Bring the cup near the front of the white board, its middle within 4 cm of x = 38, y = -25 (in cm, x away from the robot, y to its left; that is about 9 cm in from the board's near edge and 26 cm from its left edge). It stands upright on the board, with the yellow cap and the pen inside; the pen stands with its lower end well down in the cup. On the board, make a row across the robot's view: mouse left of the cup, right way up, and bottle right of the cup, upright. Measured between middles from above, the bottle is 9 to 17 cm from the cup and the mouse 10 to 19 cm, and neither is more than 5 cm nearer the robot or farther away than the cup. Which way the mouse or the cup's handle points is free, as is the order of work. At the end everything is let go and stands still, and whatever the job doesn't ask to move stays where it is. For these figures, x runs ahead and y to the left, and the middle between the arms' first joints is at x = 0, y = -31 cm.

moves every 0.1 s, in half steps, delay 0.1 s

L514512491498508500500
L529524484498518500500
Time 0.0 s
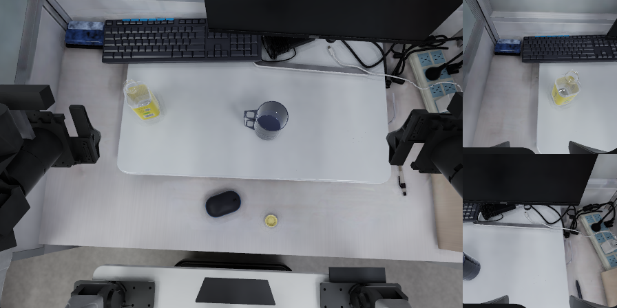C579 R582630285502565576600499498075 L429635289501569573600500499074

L558550467496536500500
L584576451492554500500
L605596440488568503500
L615604438488576503500
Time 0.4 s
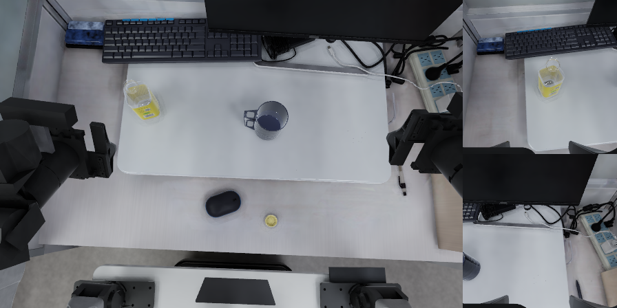C579 R582630285502565576600499498075 L437642283513570571599500483074

L621604435490580505500
L621602435492580504500
L619600436494580504500
L617598438496580504500
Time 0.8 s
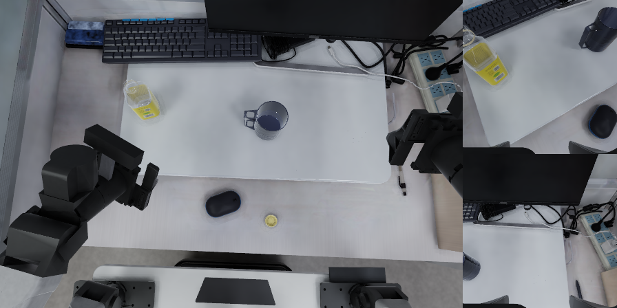C579 R582630285502565576600499498075 L456658272537575555584499446074

L613596438498578504500
L611598440498576504500
L597592447496566504500
L584584453496558504500
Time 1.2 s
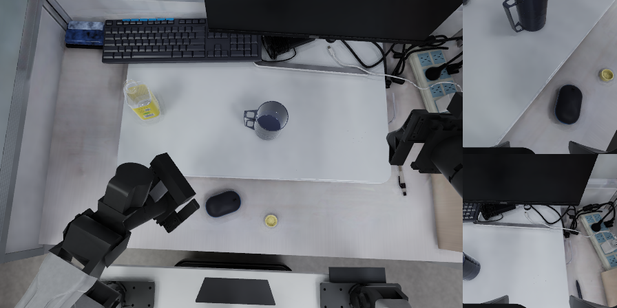C579 R582630285502565576600499498075 L477673260555577532552498415074

L562564465498546504500
L547552471500536502500
L525538481500524502500
L509530485498514502500
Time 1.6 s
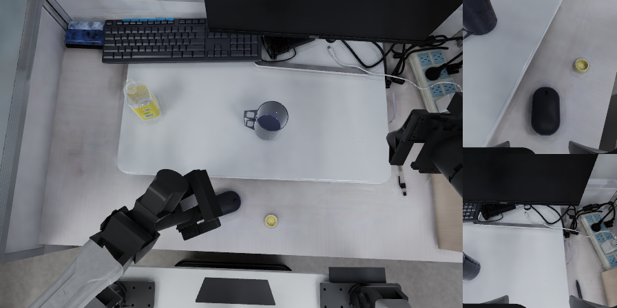C579 R582630285502565576600499498075 L485679257560577522535499407074

L501526488496508502500
L497526486494506504500
L495526486494504504500
L495528484492504504500
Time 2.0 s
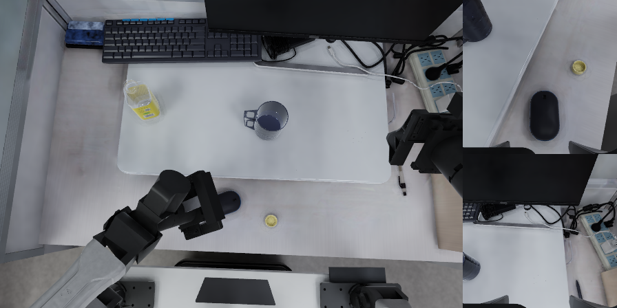C579 R582630285502565576600499498075 L486679257561576521533500405074

L495524484494504504500
L497516490496502504500
L500504496
hold
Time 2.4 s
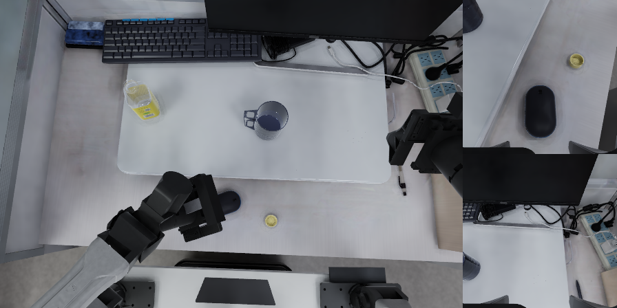C579 R582630285502565576600499498075 L486683255560578518531498405074

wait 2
L512496505
L526492509
L549502517500496500500
L566506531502492498500
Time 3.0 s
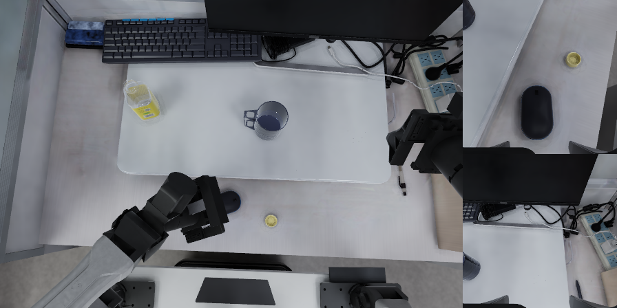C579 R582630285502565576600499498075 L488684254559579515529497404074

L558526533504488496500
L544542532506488496500
L530540528508488494500
L521540523506490496500
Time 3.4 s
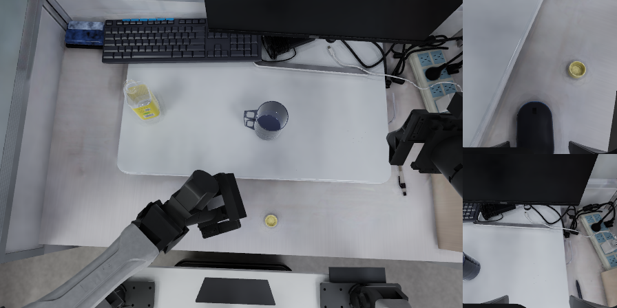C579 R582630285502565576600499498075 L496691257558580516530497405074

L517532517504492496500
L517524517504494496500
L515522515504494496500
L511524513504494498500
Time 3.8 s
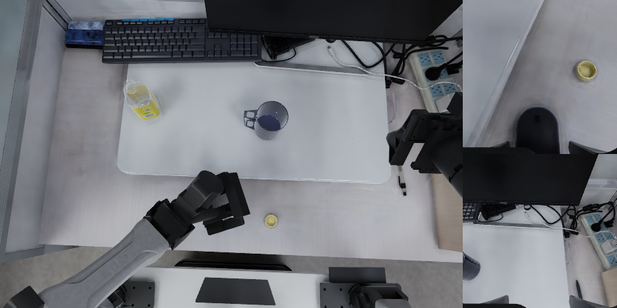C579 R582630285502565576600499498075 L498696258559579517530497405074

L507518510502494498500
L504508506502494498500
L502500506502494498500
L502498506502494498500
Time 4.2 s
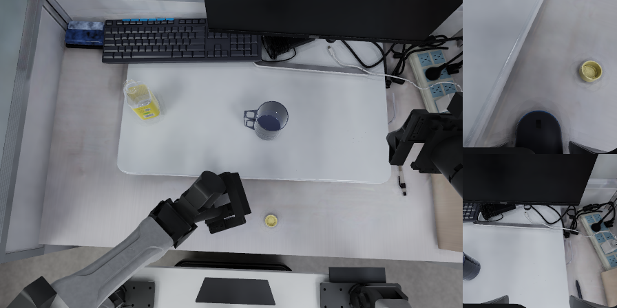C579 R582630285502565576600499498075 L499699258559579517530498405074

L500500504500494500500
L500500504500494500500
hold
hold
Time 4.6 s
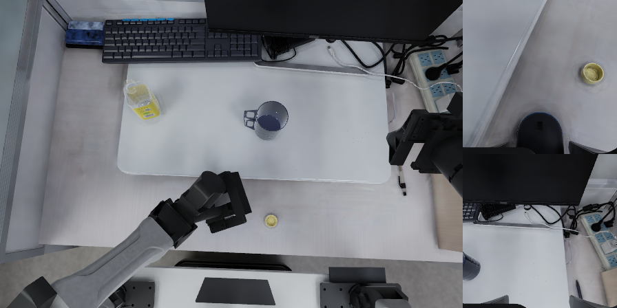C579 R582630285502565576600499498075 L499699259559578519532498405074

hold
hold
hold
hold
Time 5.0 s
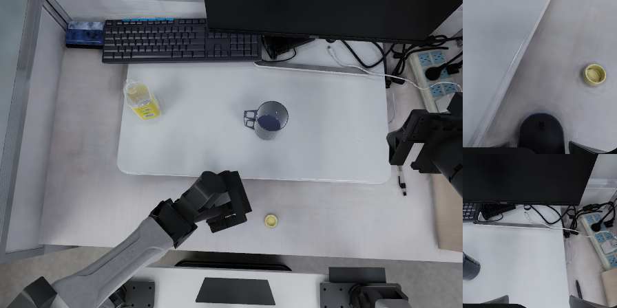C579 R582630285502565576600499498075 L499699259559578519533498406074

L500502498500500500460
L500502500500500500460
L498502500500500500460
L498500498500500500460
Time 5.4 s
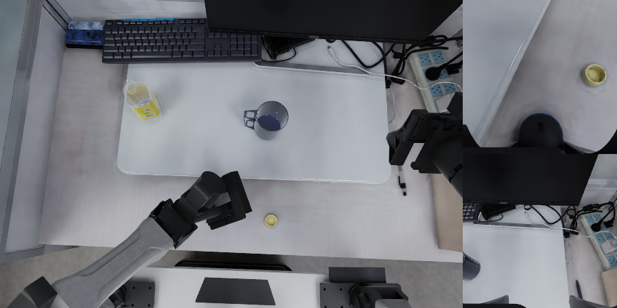C579 R582630285502565576600499498075 L499699259559578520533499406054

L498500498500500500460
L498500498500500500460
L492484496
L486466495
R485514489496494500500 L469430490
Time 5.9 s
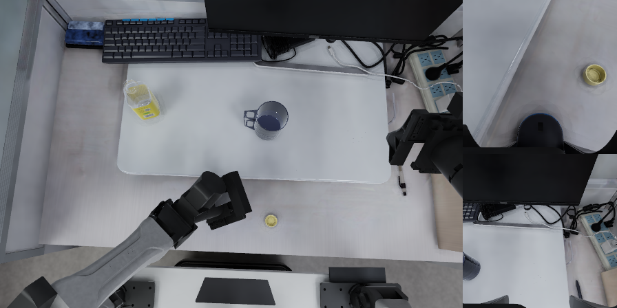C579 R582630285502565576600499498075 L499699259559578520533498406054

R471528478492488500500 L459396486
R445558453484474499500 L442370501502492498490
R420586432476462497500 L429360520502482498490
R401606415468454496500 L411396559500460498490
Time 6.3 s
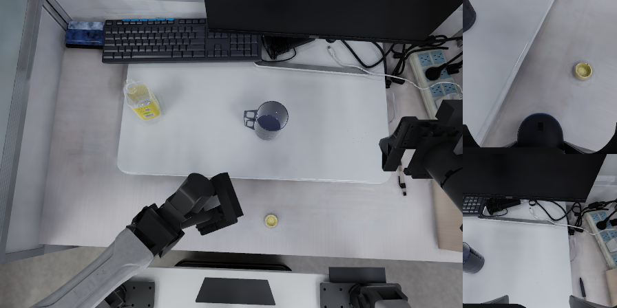C579 R577634282498567574600499504075 L492686258558578522537498407054

R395614407466450494500 L396440582498442502490
R395618401464448492500 L389480598494428502490
R398620399463448488500 L390496608494420502490
R402618399465448486500 L398494618498416500490
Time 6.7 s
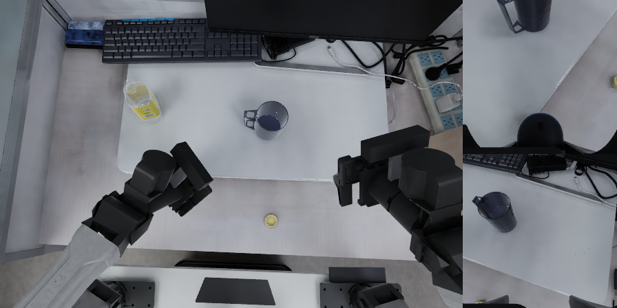C579 R559650269481577560595499532075 L476678271549579538563499422054

R404616399467450484500 L405488627504414500490
R407616405469452482500 L417484625508422498490
R407614413471456480500 L426482620512430497490
R418602426477464481500 L447494593514448497490
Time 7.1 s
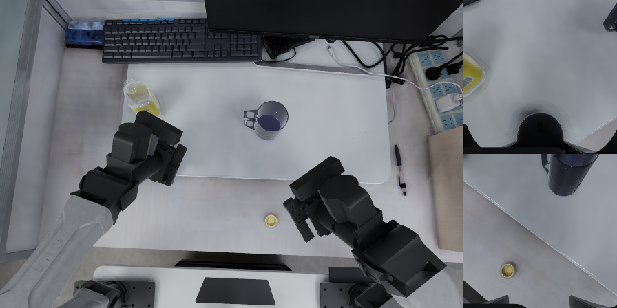C579 R542667252472588538579500561075 L461682286527582550589498454054

R429590438483470483500 L466504568514464497490
R450568457489480487500 L484508545512478497490
R462554468491486490500 L494510530510488495490
R481536481496494494500 L493506522508492498490
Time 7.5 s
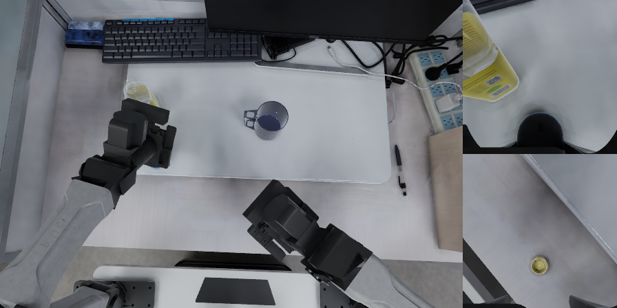C579 R530680242473593523566500575075 L456684294518580557595499470054

R495524490 L493500516506494498490
R506518494 L493496514504496500490
R510518493498502494500 L493496512
R512518491496502494500 L491496511
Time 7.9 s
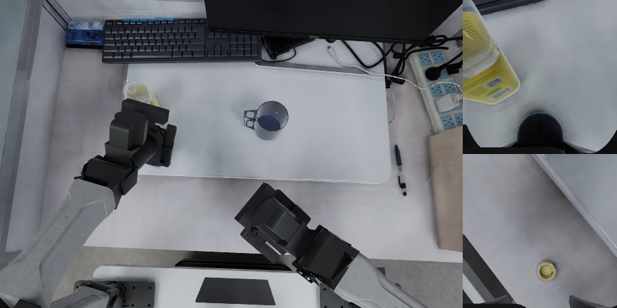C579 R527681241472593523564500577075 L456685295518579558596499471054

R512518491496502492500 L491496511
R510516491496502494500 L492496508
R508510494 L494496508
R504506496 L498496506
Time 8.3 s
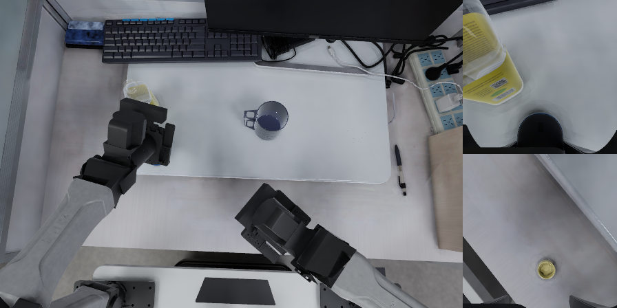C579 R528683240474594522565500576075 L455685296518579559596499472054

L498496504
L500496504
L500496504
L500496504
L500496504
L500496502
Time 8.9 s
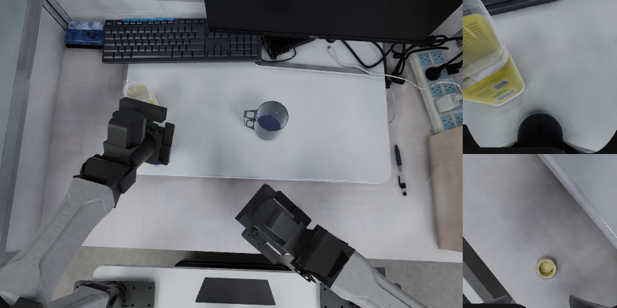C579 R528684240475594521565500576075 L455685296517579559596499473054

hold
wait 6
R492510504500500500460 L502498500500500498520
R485522511500500500460 L502498500500500498520
R477538517500498500460 L497484486500500498520
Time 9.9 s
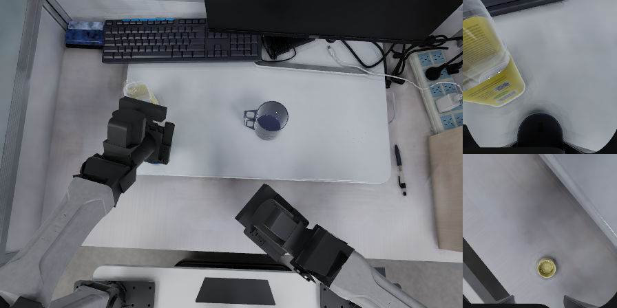C579 R528685240476595520565500576039 L455685297517579559596500473072

R469546522502498502479 L495470472
R473542519504498504500 L475440449498494500500
R479538515504498506500 L456416432496490500500
R488530509504498506500 L424404422492478500500
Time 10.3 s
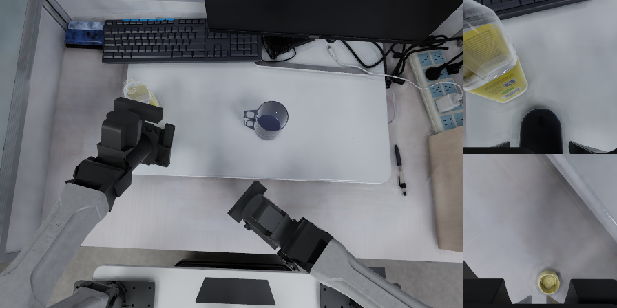C579 R525692242477596519564500577017 L453679294517578560597500474074

R490526509504500506500 L402404421488470501500
R492524506504500504500 L389416418482464501500
R492524506 L389428414476462501500
R494518504 L405444415474468501500
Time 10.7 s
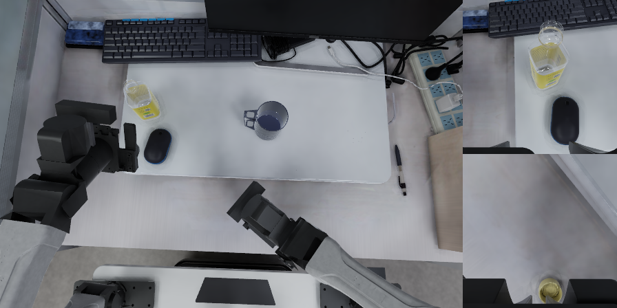C579 R525696242476595520564500577017 L437660287507576564599499490074

R496512504 L422454418476472499500
R498506504 L446472429478480499500
R498504504 L461482438480486499500
R500504502 L484496455484494499500
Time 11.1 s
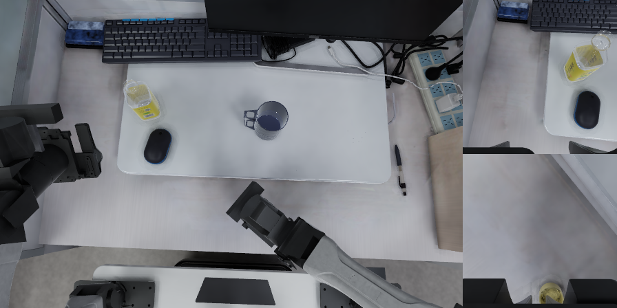C579 R524697243476595521564500577017 L423649279496581559600499508074

L496504466488498499500
L505508476490502499500
L505506482494502498500
L505504486
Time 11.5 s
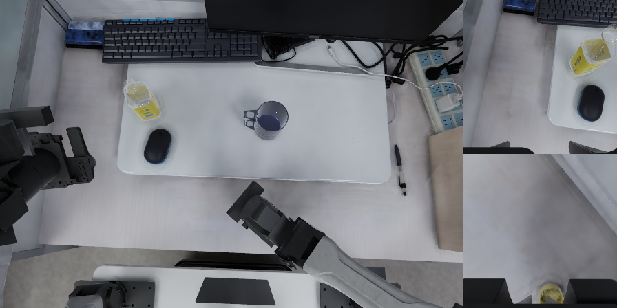C579 R524698243476595521564500577017 L422649277495583556600499509074

L503504488
L503502490
L502502492
L502504494
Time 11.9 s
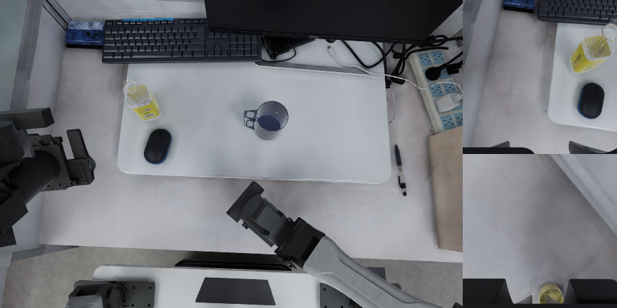C579 R524698243475595521564500577017 L422649276495583555600499509074

L502504496
L500506498
L500506498
L500506498
L500506498
L502504500
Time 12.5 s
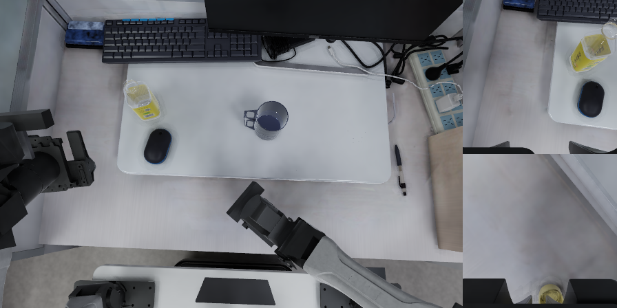C579 R524698243475595521564500577017 L422649275495583555600500509074

hold
hold
hold
R500500500500500500484
R500500500500500500484
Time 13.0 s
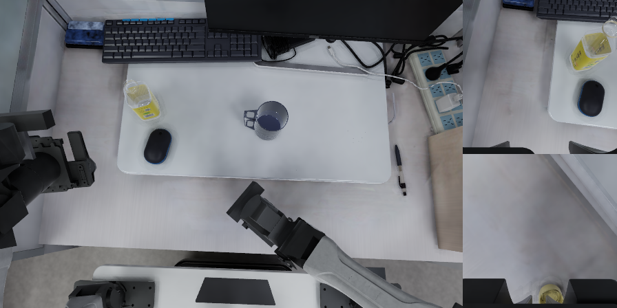C579 R524698243475595521564500577011 L422649275496584555600500509074

R500500500500500500495
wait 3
R500476500498504502500
R500454500498510504500
R500416498496518508500
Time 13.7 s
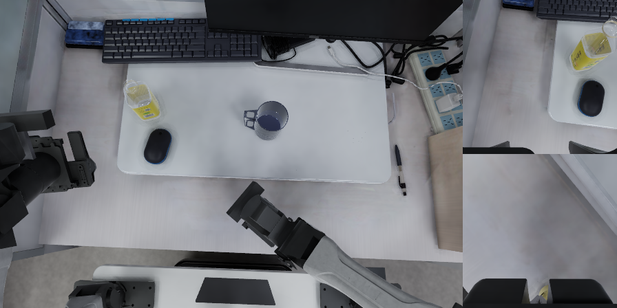C579 R524697243476595521564500576000 L422649275496584555600500509074

R492382502499526512500
R490380507499526514500
R496400502499524510500
R508444494494516502500
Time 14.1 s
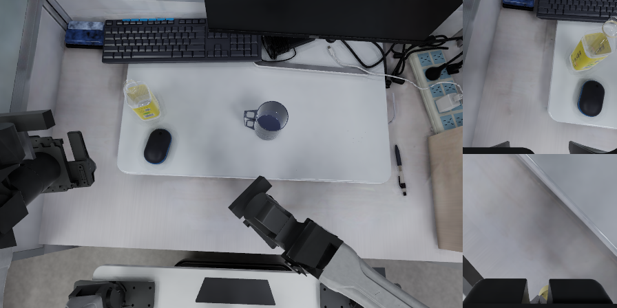C579 R522683244472593524571503570000 L422649275496584555600500509074

R513474487494510498500
R510486491496506498500
R504484498
R500484502
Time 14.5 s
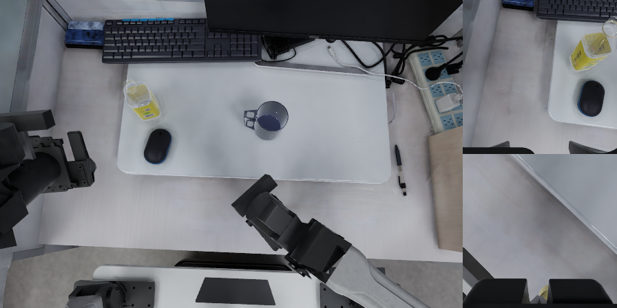C579 R524680243474594523574504567000 L422649275496584555600500509074

R498484502
R496482504
R494484506
R494488506
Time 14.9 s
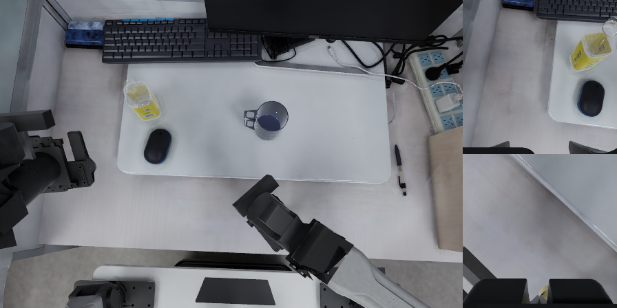C579 R524679242474594523575504566000 L422649275496584555600500509074

R498496502
hold
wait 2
R501492518498506502500
R502484536498510504500
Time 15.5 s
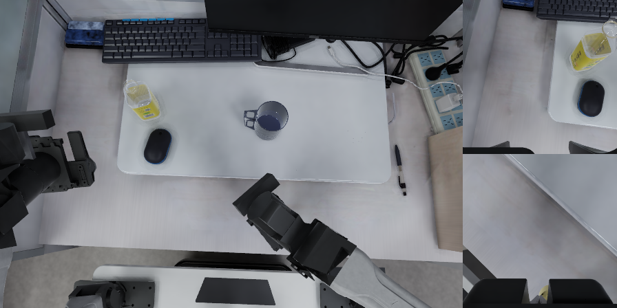C579 R524677243473593524575505566000 L422649275496583555600500509074

R502464574498522508500
R501456600497526510500
R502450620493532512500
R505448626491534515500
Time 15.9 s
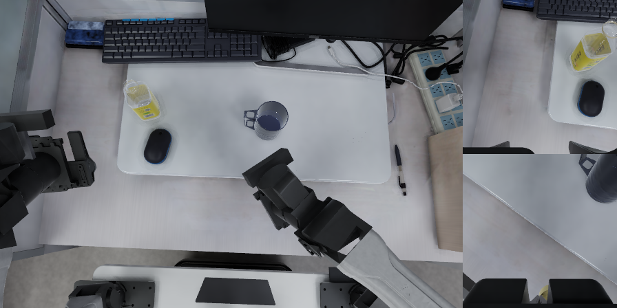C579 R525668260472591531585508552000 L422649275496583555600500509074

R505448624491534515500
R502450618491534515500
R499462598489530513500
R498472584487526511500
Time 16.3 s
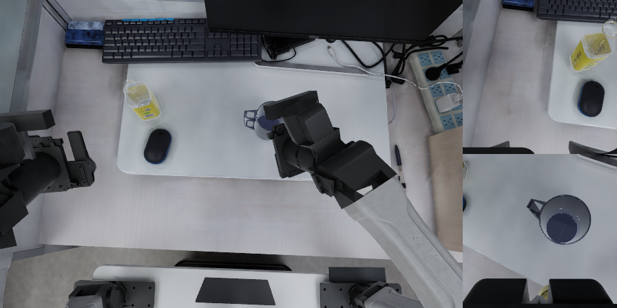C579 R526657282472588538592515535000 L422649275496583555600500509074

R499488556486520509500
R498498538486516507500
R499512512486508503500
R494518498486502501500
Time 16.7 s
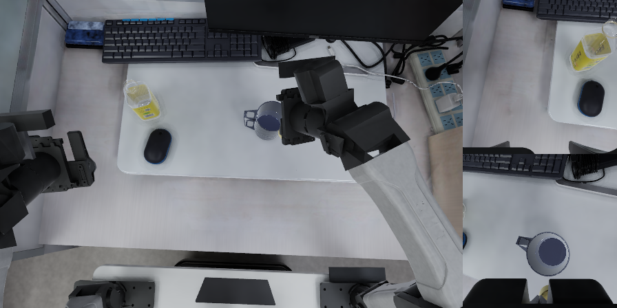C579 R527651294472586542595520523000 L422649275496583555600500509074

R494522492488500501500
R494522492490498501500
R492522496492498500500
R492522498492498500500
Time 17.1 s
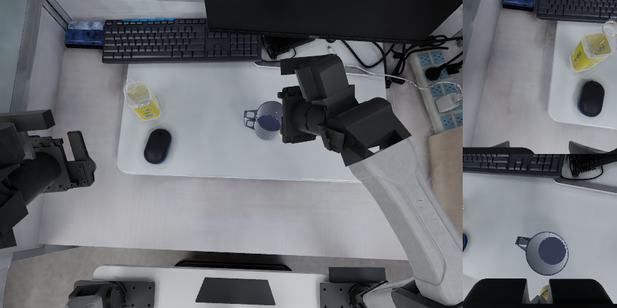C579 R527651294472587540595521522000 L422649275496583555600500509074

R494520498494498500500
R496514498
R498504498
hold
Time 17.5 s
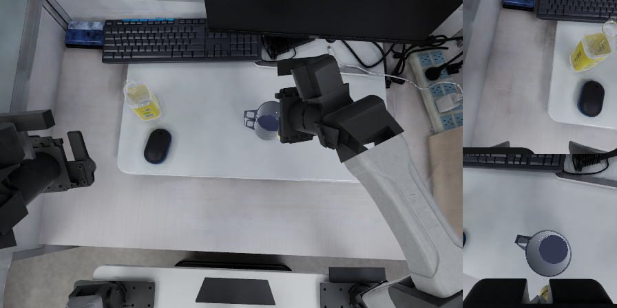C579 R526653294472588537595522522000 L422649275496583555600500509074

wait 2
R495504514
R490506529
R479512555
R472512574
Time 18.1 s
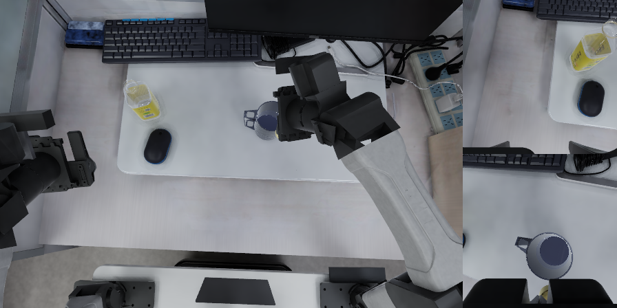C579 R525655296471589537595522522000 L422649275496583555600500509074

R476522569
R483532557
R496540530
R497540518
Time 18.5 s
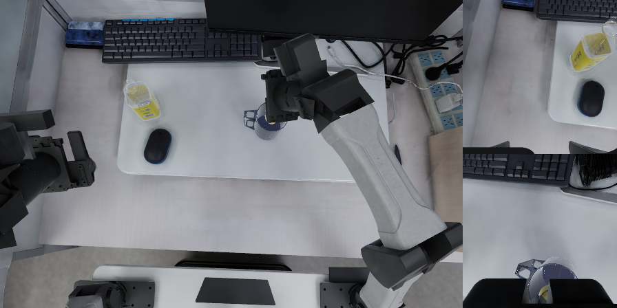C579 R521661306472589536595522521000 L422649275496583555600500509074

R499536512
R501536510
R499528512506498502500
R497520516510498503500
